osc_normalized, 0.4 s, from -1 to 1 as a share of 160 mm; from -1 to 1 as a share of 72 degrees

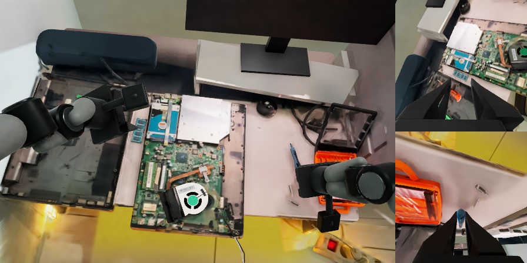R 406 -310 21, 36 5 -93, -9 100 2, 16. L 526 85 129, 30 -54 -79, -95 -20 -22, 41. Camera 171 19 783, 43 -10 -89, -8 -99 7

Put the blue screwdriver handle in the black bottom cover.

[0.060, 0.332, 0.405, -0.028, -0.060, 0.099, 1.00, -0.075, -0.204, 0.142, 0.070, -0.060, -0.387, 0.06]
